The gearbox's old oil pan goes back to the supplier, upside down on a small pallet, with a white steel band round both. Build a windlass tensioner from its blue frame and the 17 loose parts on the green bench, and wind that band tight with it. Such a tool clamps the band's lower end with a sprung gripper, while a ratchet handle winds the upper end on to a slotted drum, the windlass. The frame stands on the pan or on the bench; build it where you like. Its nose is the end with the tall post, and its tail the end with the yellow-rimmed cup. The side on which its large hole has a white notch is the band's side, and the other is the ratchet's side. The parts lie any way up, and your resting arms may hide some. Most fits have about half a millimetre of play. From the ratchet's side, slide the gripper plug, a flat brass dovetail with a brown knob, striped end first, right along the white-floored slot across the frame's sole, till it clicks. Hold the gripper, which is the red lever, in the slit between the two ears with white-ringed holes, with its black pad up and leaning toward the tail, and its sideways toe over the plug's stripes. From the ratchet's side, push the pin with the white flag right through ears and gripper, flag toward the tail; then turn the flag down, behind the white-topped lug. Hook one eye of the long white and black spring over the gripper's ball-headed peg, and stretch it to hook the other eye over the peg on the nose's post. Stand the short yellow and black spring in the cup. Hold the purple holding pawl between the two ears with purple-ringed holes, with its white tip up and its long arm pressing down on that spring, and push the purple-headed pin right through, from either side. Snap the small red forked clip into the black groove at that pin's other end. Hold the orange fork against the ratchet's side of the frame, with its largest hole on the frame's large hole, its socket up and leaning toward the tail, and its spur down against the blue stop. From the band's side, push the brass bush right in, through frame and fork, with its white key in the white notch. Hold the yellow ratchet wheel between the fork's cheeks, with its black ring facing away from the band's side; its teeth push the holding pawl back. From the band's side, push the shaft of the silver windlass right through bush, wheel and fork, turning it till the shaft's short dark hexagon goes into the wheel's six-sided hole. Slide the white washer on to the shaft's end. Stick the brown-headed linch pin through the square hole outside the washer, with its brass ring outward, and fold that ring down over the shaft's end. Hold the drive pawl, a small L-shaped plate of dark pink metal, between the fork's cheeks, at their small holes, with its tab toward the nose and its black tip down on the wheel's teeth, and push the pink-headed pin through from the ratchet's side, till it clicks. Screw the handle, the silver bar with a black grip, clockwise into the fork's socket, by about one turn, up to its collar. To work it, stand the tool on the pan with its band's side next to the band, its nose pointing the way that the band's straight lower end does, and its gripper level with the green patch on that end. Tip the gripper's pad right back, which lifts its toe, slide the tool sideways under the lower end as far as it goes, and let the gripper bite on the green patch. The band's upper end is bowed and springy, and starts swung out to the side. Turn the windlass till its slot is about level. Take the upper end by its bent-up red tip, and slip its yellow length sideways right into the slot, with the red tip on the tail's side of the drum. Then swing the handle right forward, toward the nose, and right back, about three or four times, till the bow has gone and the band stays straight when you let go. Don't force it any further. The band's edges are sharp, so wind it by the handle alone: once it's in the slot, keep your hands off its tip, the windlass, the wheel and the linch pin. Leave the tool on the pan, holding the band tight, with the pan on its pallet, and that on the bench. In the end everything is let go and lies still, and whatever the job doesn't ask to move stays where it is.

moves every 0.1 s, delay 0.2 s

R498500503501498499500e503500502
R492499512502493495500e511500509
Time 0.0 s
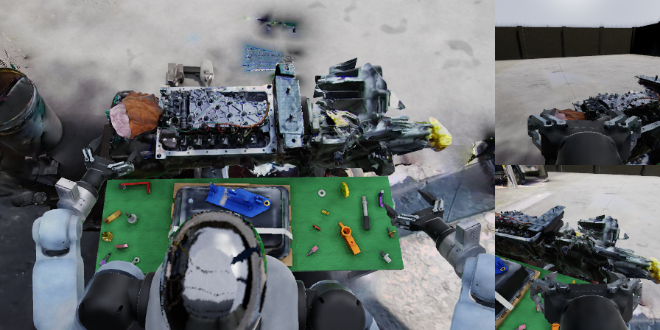C567 R604741333471557577594500535104e596710191 L414738371530526592595503468104e395752218

R482499523504486489500e523499519
R471498533506479484500e533498529
R461499538507473481500e539496539
R451500539508467477500e543493549
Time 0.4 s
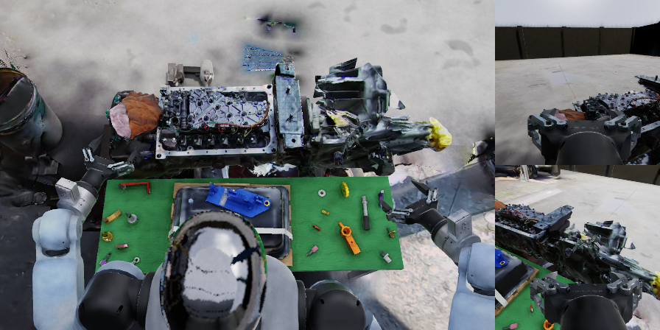C567 R597741341465557575585484551104e604709199 L414738371530526592595503468104e395752218

R445503536509463474500e543488557
R440506531510459471500e541482563
R441511523510456469500e536476568
R445516514508454467500e530471572
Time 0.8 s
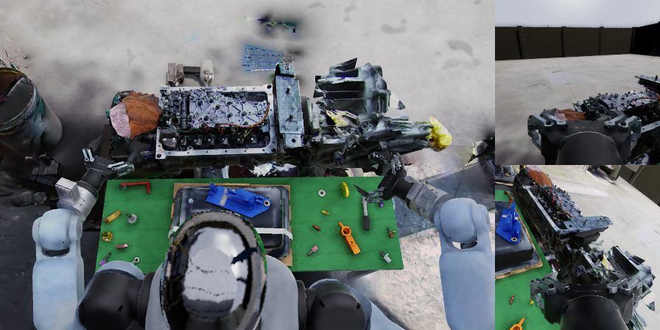C567 R575742355452563561536451580104e619704221 L414738371530526592595503468104e395752218

R455520508507455466500e522467572
R468521504507456466500e514463569
R481521501505458467500e506462564
R491520501503463469500e500463558
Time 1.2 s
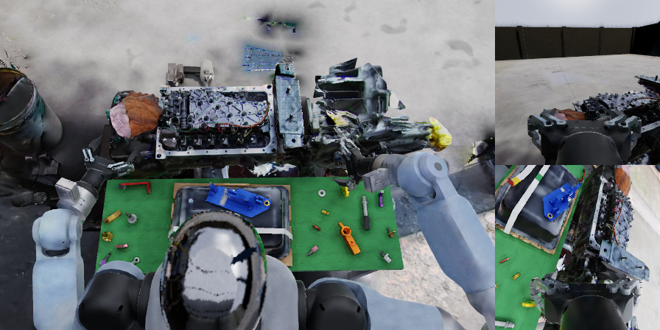C567 R556750359455581538455443569104e628691249 L414738371530526592595503468104e395752218

R502513504503468471500e495464549
R506509504502474475500e493470539
R508506504502481481500e493478528
R506503503501489489500e495487515
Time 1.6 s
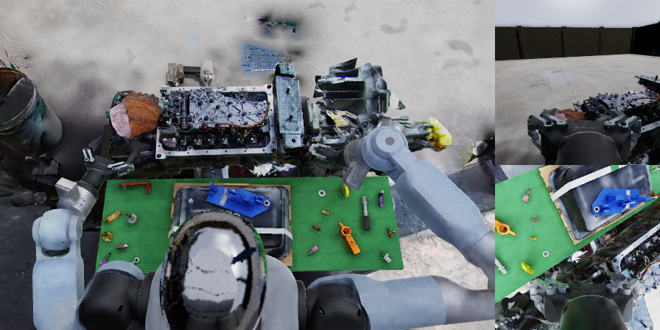C567 R555757360477594525411470533104e628679268 L414738371530526592595503468104e395752218

R502501501500496496500e498495506
hold
hold
hold
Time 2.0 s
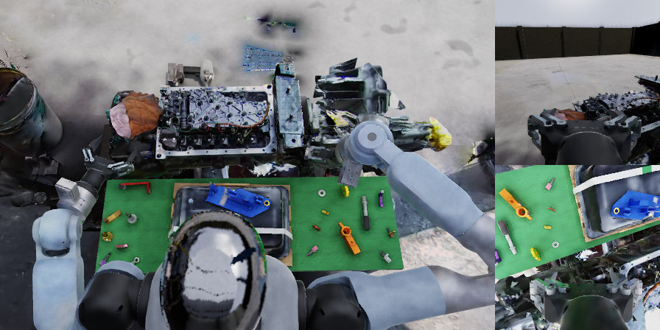C567 R556757360484596524406478524104e626674274 L414738371530526592595503468104e394752218

hold
L500499501501501501500e497498501
L501496502502503505500e490494503
L502494505503506511500e479487506
L504490507505509516500e468480509
L508489508507513520500e461473513
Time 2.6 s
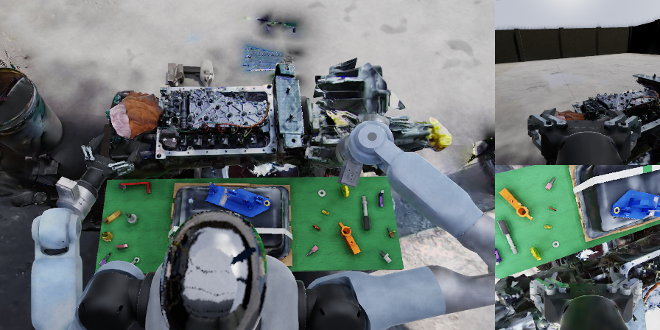C567 R556757360484596524406478524104e626674274 L415736372532525591593511464104e389749219

L514490508508517524500e456466518
L520493507508520528500e453459524
L527497504508524531500e453452530
L532503500508528533500e455447537
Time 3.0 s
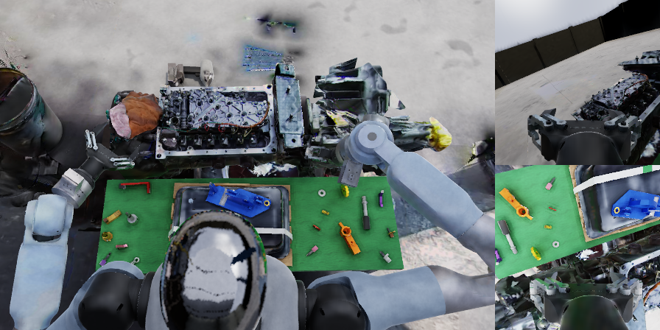C567 R556757360484596524405478524104e626674274 L421732375544529585572545447104e373736227

L533511497507531535500e459443544
L532519492505533536500e465440550
L528526489504535537500e473439555
L521531487503535537500e482440558
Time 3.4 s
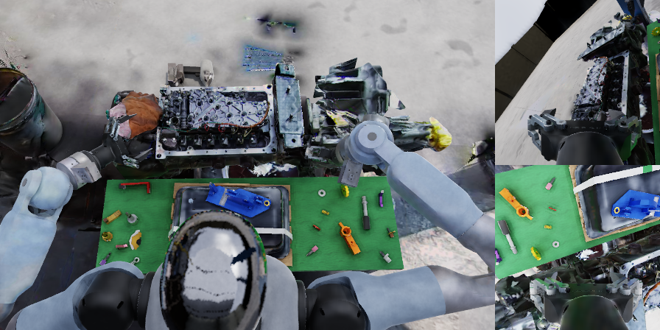C567 R556757360484596524405478524104e626674274 L436735374559548565513574434104e357714243

L512533487503535537500e490442560
L505532488502535536500e498446560
L499530491501533534500e506452559
L494525496501530532500e511457555
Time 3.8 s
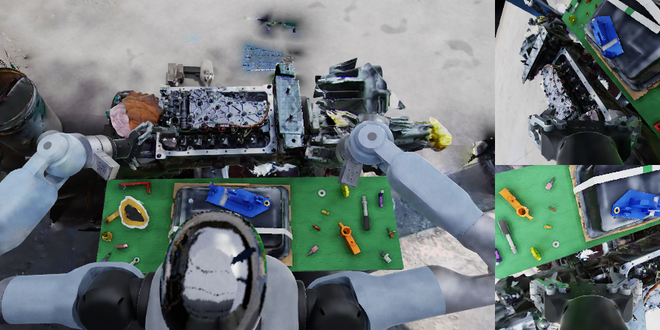C567 R556757360484596524405478524104e626674274 L442748368552577537442563449104e351691266

L490519500502526529500e515463548
L491513503502523524500e516471541
L492510504501519520500e515478534
L494506505501513515500e513485525
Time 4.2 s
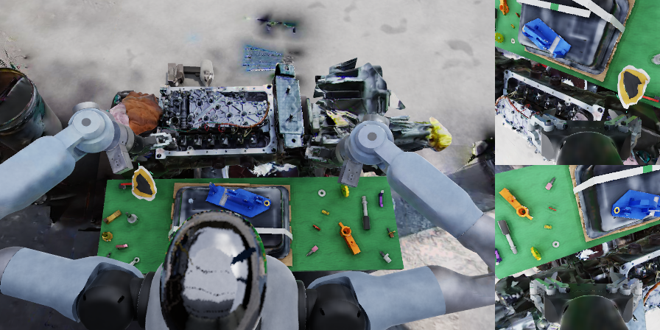C567 R556757360484596524405478524104e626674274 L439757367527594522407531481104e355677286

L497503504501508508500e508491515
L498501502500503503500e503497505
hold
hold
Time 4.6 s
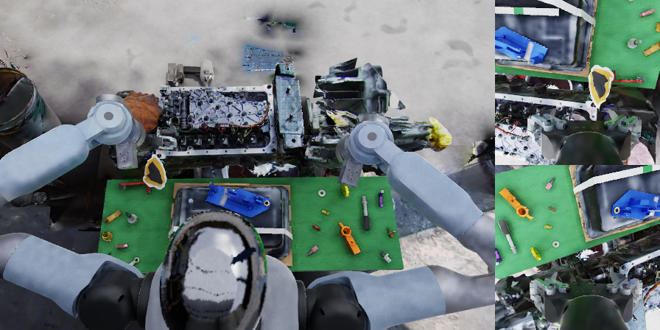C567 R556757360484596524405478524104e626674274 L437758368516597520402518493104e358671294

hold
hold
R489506497500496497460 L497501495494495502460
R478513493500491493460 L494502491488490504460
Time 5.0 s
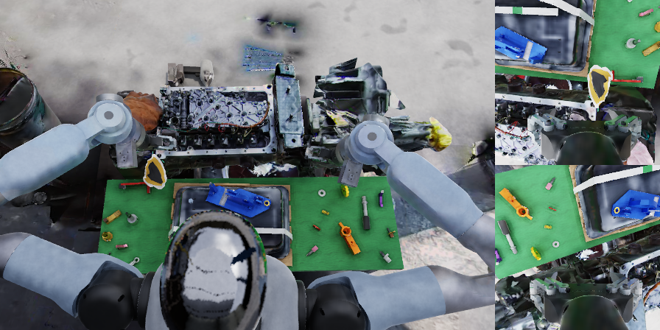C567 R556757360484596524405478524104e626673276 L437758368516597520402518493104e359670295

R470513490501488492460 L491503492486488506460
R470510490502488493460 L489503493487487507460
R471505491502488494460 L487503492488486507461
R472502491502487495473 L486504491488486507473e519477516
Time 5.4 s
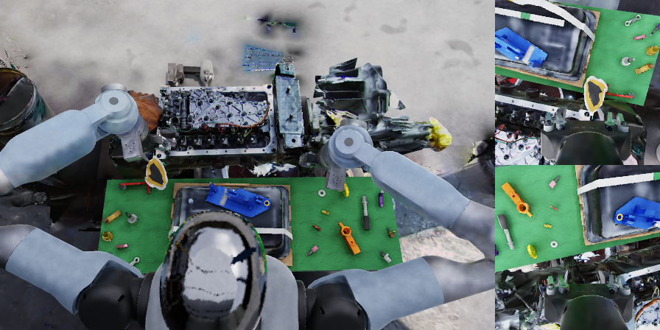C567 R548762359491596525401488511052e622669284 L435759363508600502404508475052e364665301

R473500493503487495487 L485505491488486508488e522473516
R473499493503487495500 L483504492488486509500
R474497493503486496500 L482504491489485509500
R475496493503486496500 L482506490490485509500e521481513
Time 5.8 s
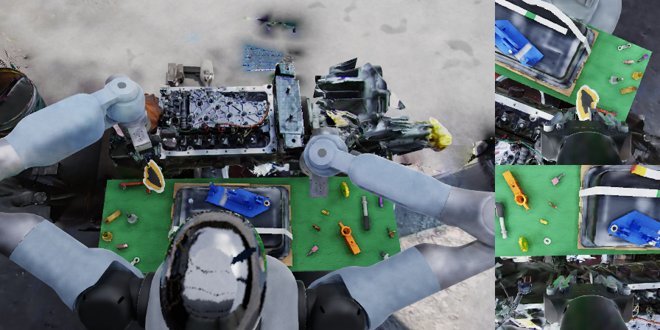C567 R537762356494596528400496492024e617664293 L430761358499599484410492456025e372657308

R476496493503487496500 L481507488490485509500e523478512
R475496493503486497500 L478506490491485511500
R476496493503486497500 L477507489492484511500
R477496493503486497500 L478509488493484510500e519487510
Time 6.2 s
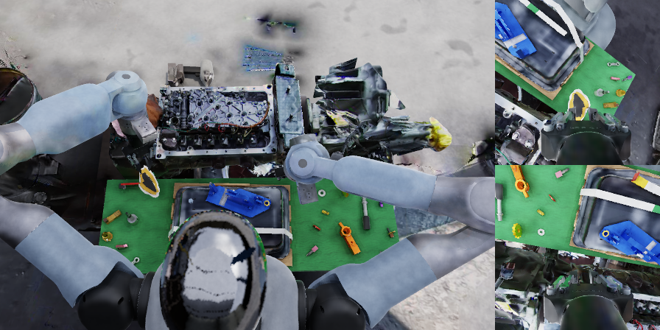C567 R528760355494595532404502473024e612661299 L423763353492595469424474441025e379651314

R478496493503486498500 L477510487493484511500e522484509
R478496493503486498500 L473509488495484512500
R479496492503486499500e489488507 L474510487496484512500
R479497492503486499500e490488505 L475512485496483511500e516490507
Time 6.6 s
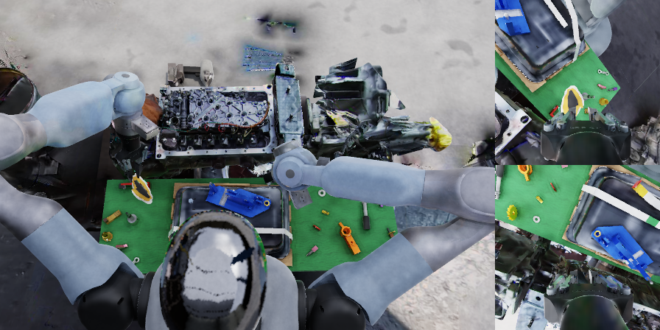C567 R519758353491593535411508455024e608658304 L415767348487590458444458429025e386647318

R482496493503487499500 L475512486498483511500e519487506
R481497493502486500500 L470511488500483512500
R482497492503486501500 L473513487502483511500
R483499491503486501500e497494499 L476514486503483510500e502495497
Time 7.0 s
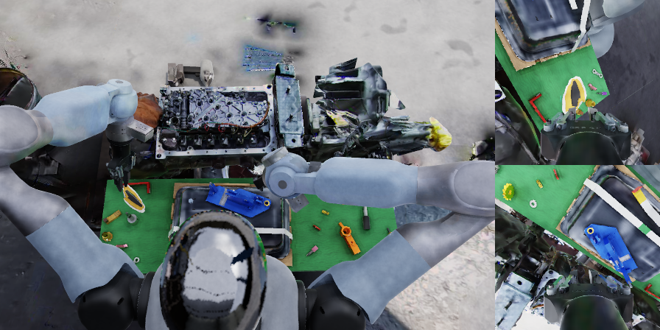C567 R511756351484592537421511439024e606655306 L405771342484586451470449420025e390645319

R484500490502487502500e499493496 L478515485504483509500e501493495
R486500492502487502500 L476514486506483509500
R488502491502487504500 L479515486507483507500
R489504490502488505500 L482515486508483506500
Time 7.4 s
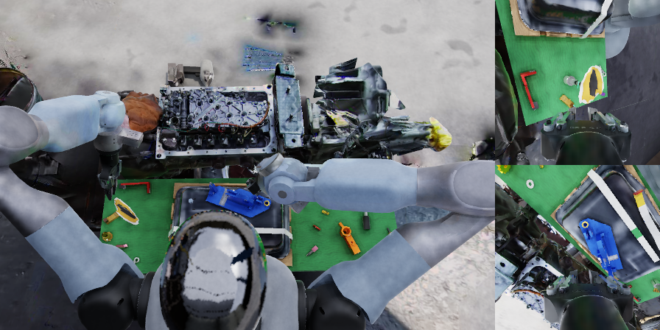C567 R504755348475589537435512425024e606655305 L397778337484587453498452412025e388644317

R490505488502488507500e510501485 L484515488510483504500
R491506488502488507500e509498483 L486514488510484503500
R496507490502490507500 L489514489511484502500e484496477
R495508489501491509500 L491514490512485502500e487494477
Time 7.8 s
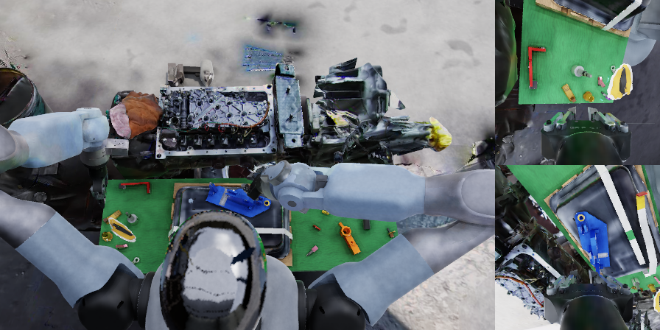C567 R500757345460585535448511415024e612660300 L390784333488592462523465409025e380644309

R498512487501492511500 L490514489512485501500
R500513488501492512500e518517474 L494514489512485499500
R502515487499494512500e516517473 L496514490512485498500e484500472
R505515491500495512500 L498513492513485498500e491496476
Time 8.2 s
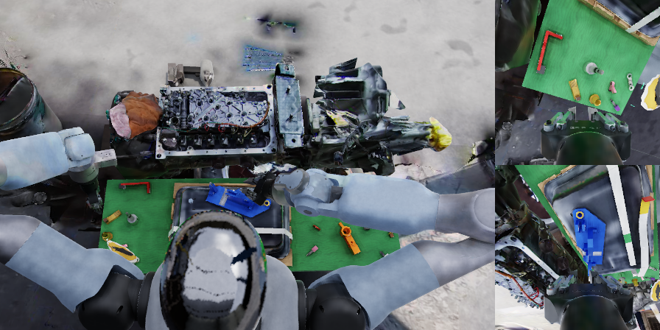C567 R498760342443577531459506409024e619667291 L386790331493597478543483412025e373644298

R505517493500497511500 L496513491513486498500
R504518494499498509500 L500513491512487496500
R502511496499499506500 L503508493507492497500e500495491
R501509499 L502507496503497499500e509492510
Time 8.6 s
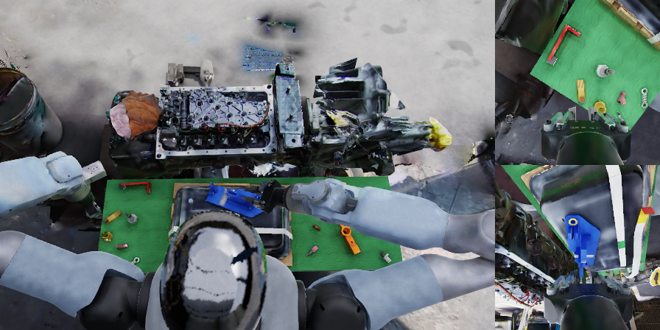C567 R499766339430567527465502406024e624674283 L385796329499600496560497420025e368644288

R498506500 L499509497
R498506499 L500510496
R499505499500500501500 L501508499
R499504500 L499506500501499500500e507498512
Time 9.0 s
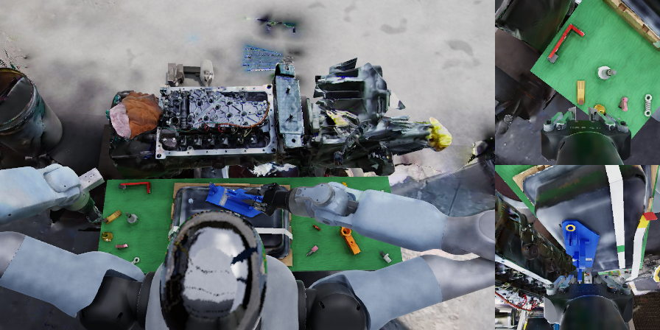C567 R499769339429565527465500406024e624675284 L385799328500600498562499422025e369644289

R499504500 L500506499e509496514
R499504500 L498506497
R499504500 L500507498
R499503500 L500505501
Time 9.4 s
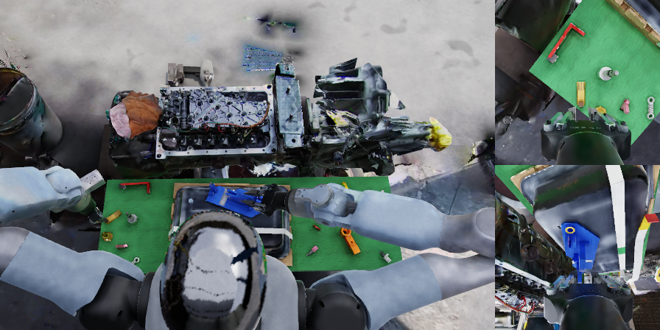C567 R499770339429565527465500406024e624676285 L385801328500600499563499422025e370644292

L500503500
Le503498504
Le504497504
hold
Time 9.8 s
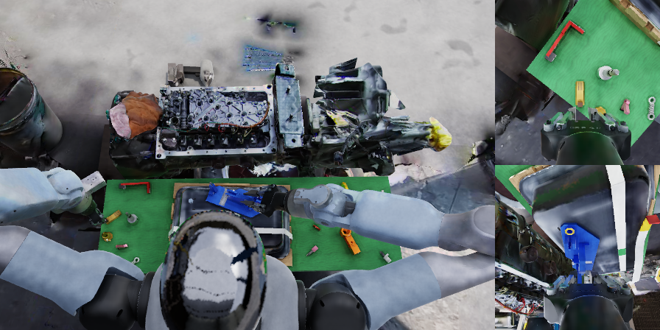C567 R498771339429565527465500406024e623676286 L386802328500600499563499423025e370645293

hold
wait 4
R497504502 L499505501501499499500
R495508504 L498510501
R495508504 L497512500
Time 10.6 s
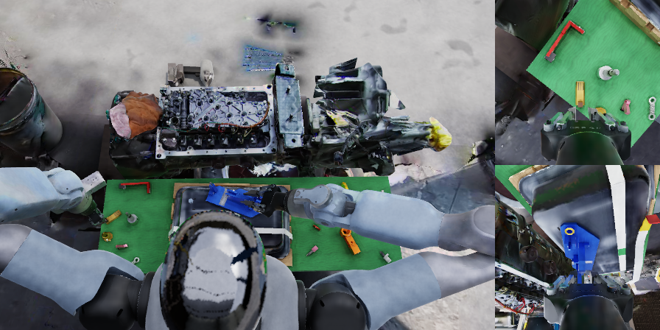C567 R498772339429565527465500406024e623676287 L385803329501600500563500423025e370645294

R497505503 L499508500
R497503502 L500506501e502503507
R496503502501500501500 L500506501e502502507
R496503502 L499505500
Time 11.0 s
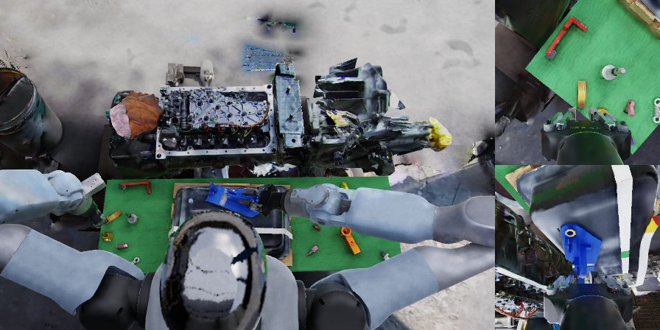C567 R496774340429565527465500406024e621676291 L385806329501600500564500423025e369648295

R497503502 L499504500
R497502502 L500505500
R497502502 L500506500
R497502502 L501505501
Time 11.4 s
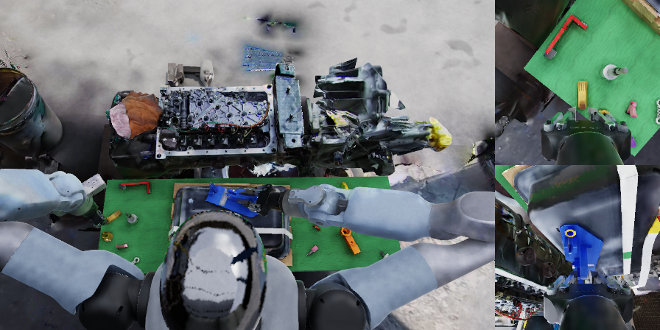C567 R495776341428564527465501406024e620677294 L384808328501600500564500423025e369649296

R498500501 L500503501
hold
R499499500500501500476 L499500500500500500476
R499499500500501500476 L500500499500500500476
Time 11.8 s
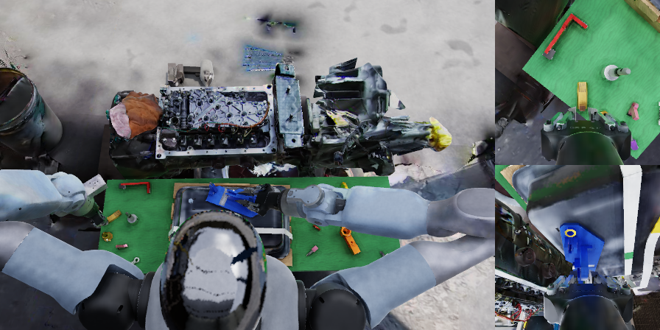C567 R494776341428564527465501406024e620677295 L385809329501600500564500423025e368650297

R499499499500500500485 L500500500500500500485
R500499500500500500489 L500500500500500500491
R500499500500500500489 L500500499500500500491
R499499500500500500489 L500500499500500500490
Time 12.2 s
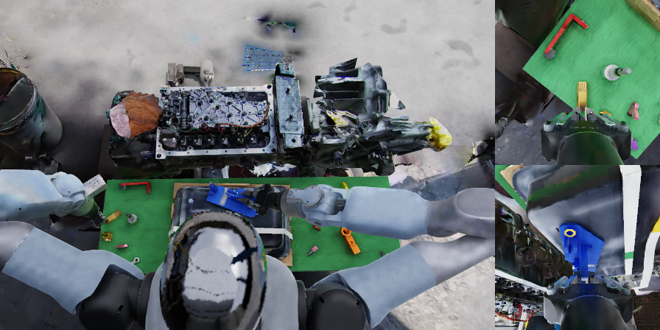C567 R494776341429564528464500407012e620677295 L385809329501600500564500423011e369649296

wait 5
L500492500
L500483500
L505472508501503499490
L511466514501506498490
L519463525502510497490
L525464531503513496491
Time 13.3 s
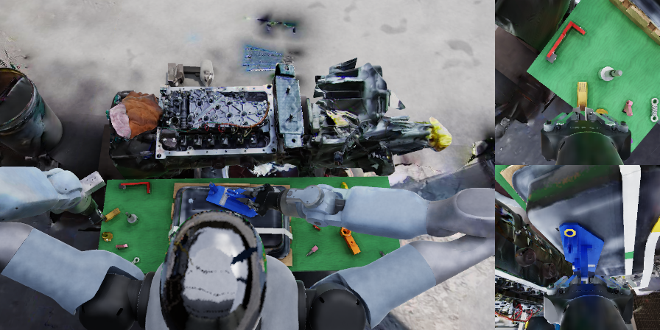C567 R494776341429564528464500407012e619677295 L386800331502600500561499421011e372643295

L530464534503515496490
L531464534503516496490
L533464534503517495491
L533465532502517495491
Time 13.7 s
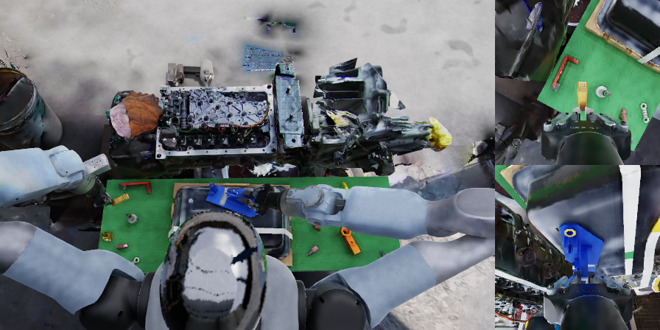C567 R494776341429564528464500407012e619677295 L398786342509600502543498410011e379634294

L534466529502518496490
L536467527502518496491
L537468523501519496491
L537470521501519496490
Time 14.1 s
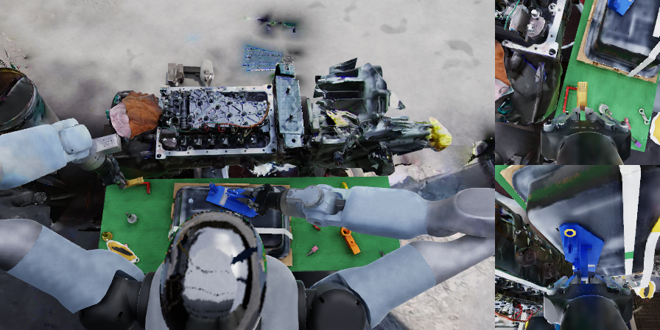C567 R494776341429564528464500407012e619677295 L412773352516599500520497402011e384630295

L536473518501519496490e509498508
L536476515500519496490e508500510
L535478512500519496490
L534479510500520496491
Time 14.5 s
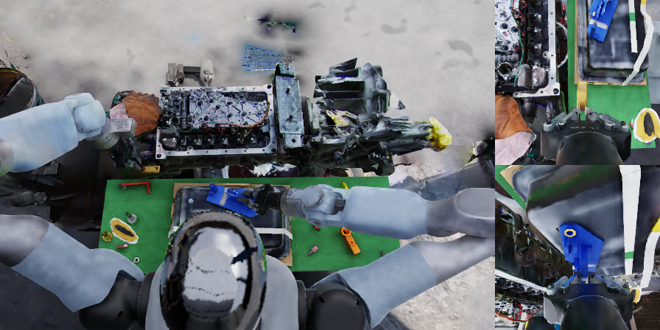C567 R494776341429564528464500407012e619677295 L426762359521598495492497400011e389628298

L533482507499519497490
L532484506500519498490
L531486504500520498490
L530487502499520497490
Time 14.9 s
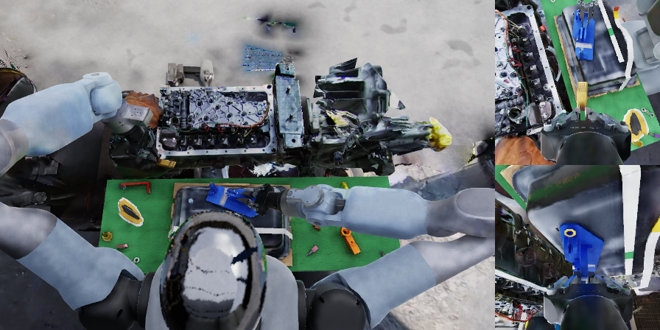C567 R494776341429564528464500407012e619677295 L439754361523596488465497406011e394627303

L528490501499519498490
L527492501500519498490
L527494499500520498490
L526496498500520499491
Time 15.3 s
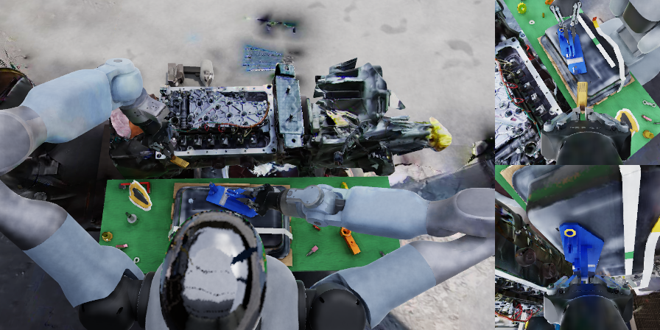C567 R494776341429564528464500407012e619677295 L450750361522596481440498420011e399628309

L525498498500519499491
L524499498501519499490e510507515
L522502498501520499490e508509515
L524503497501520499491
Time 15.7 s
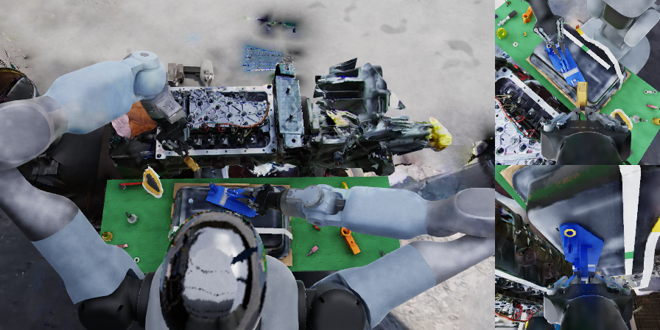C567 R494776341429564528464500407012e619677295 L459749360517596476421499439011e405629315

L523506498502519499490
L523508498502519499491e507513517
L522511499502519500491e504517519
L524513499503520499490
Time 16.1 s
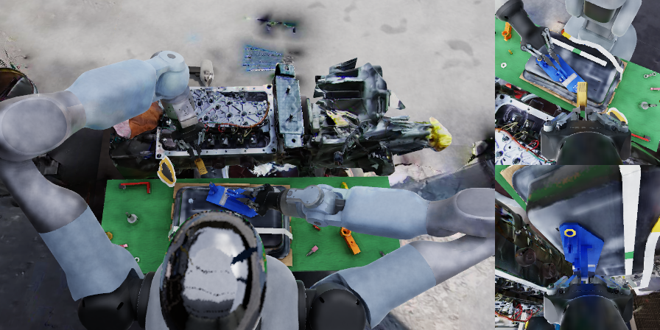C567 R494776341429564528464500407012e619677295 L467751360510596475407501464011e409632320

L523515499504520499490
L523517499504519499491e506519518
L524521499505518499490e503525520
L526524499505518498491
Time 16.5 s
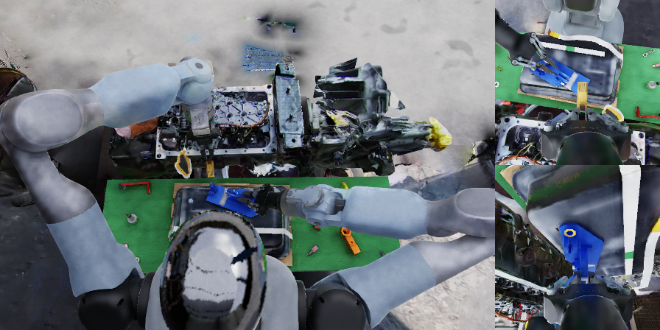C567 R494776341429564528464500407012e619677295 L475757361504598479400502491011e413638327

L526526499506518499491
L526528500507518500491
L517518498504511499490e501523514
L514517498503507499490e496525514
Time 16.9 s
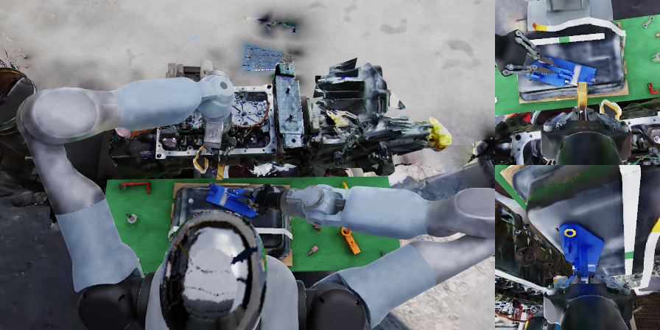C567 R494776341429564528464500407012e619677295 L484767363500599489401502517011e415645334

L515519502505507499491
L517520498504509499491
L514516498504508499491
L508509499502503499491e498515506
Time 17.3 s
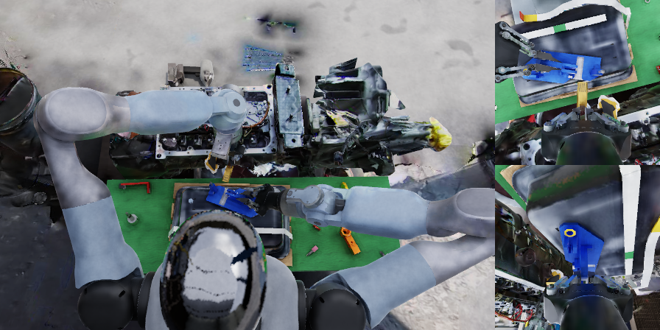C567 R494776341429564528464500407012e619677295 L490774364500600496404501528011e417652338

L504508496e495516506
L502509496500501500491
L501510495
L502508496
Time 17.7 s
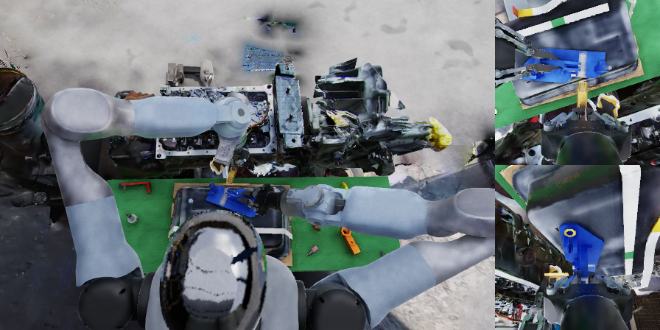C567 R494776341429564528464500407012e619677295 L491777364501600498405501531011e417657340

L502508497500501499491e496512504
L501509497e495513504
L501509495
L502505496
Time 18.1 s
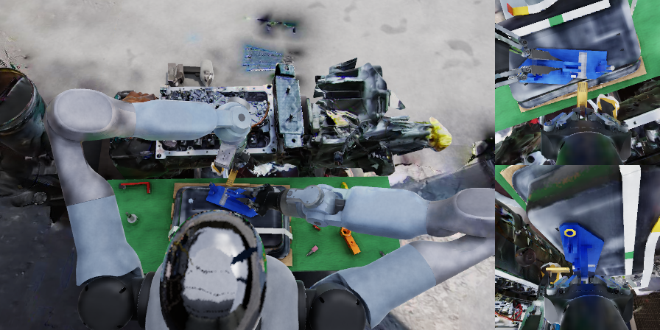C567 R494776341429564528464500407012e619677295 L491781363501600499405501532011e416659341

L502502498
L502501499
L502501499
hold
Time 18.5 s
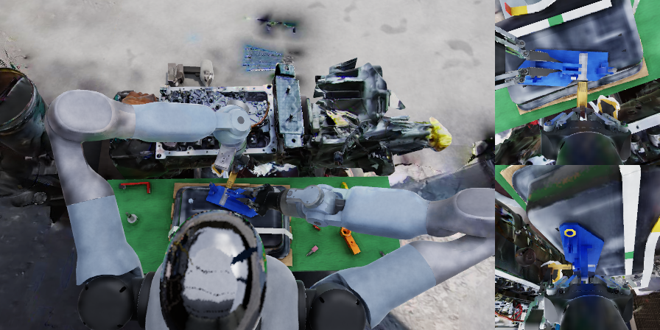C567 R494776341429564528464500407012e619677295 L491782362501600499405501532011e416661342

hold
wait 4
L500500501501502500491
L500501501502503500491
L500501498
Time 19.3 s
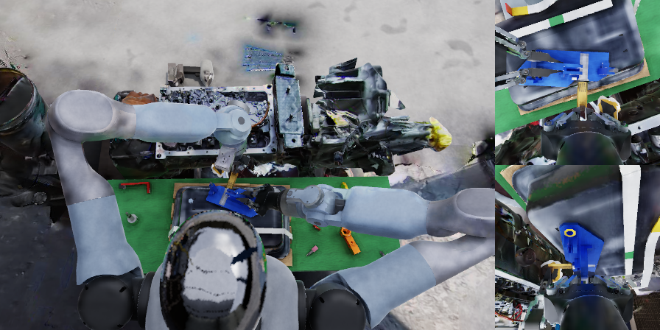C567 R494776341429564528464500407012e619677295 L492782363501600500406501533011e416661342

L500500497
hold
hold
hold
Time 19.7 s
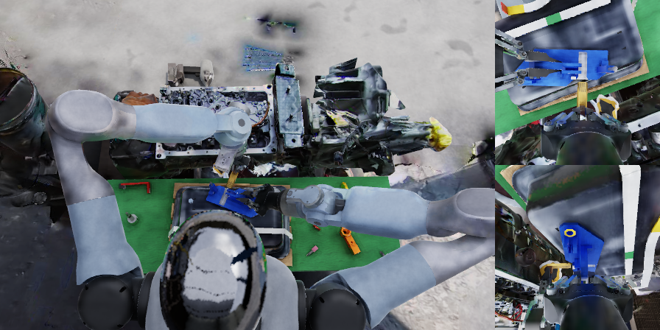C567 R494776341429564528464500407012e619677295 L492782362501600500406501535011e416661342

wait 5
L499500498
L499500497
L498500497
L498500498
L498500498
L498500498
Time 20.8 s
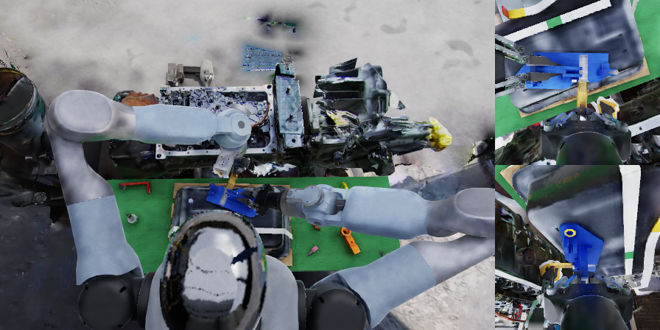C567 R494776341429564528464500407012e619677295 L492782361501600500406501535011e415661342

L497500497e494506501
L497501495e493507501
L498502494
L497502493
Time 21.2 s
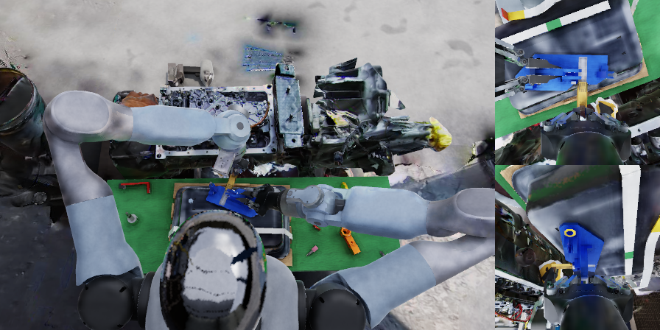C567 R494776341429564528464500407012e619677295 L491782360501600501406501534011e414662341

L497502492
R501500502 L496501490
R502500503 L496501489
R502500504 L500500500500500500491
